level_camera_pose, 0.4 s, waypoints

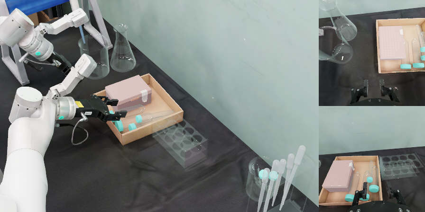R -115 905 983, 78 42 46, 50 0 -86, 44. L -240 917 1139, 49 82 30, 52 1 -86, 27. Camera 1035, 0 67 74, 100 0 0
R471726496578542546550500414044 L440729535549582530552501414027

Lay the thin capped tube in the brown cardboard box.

done
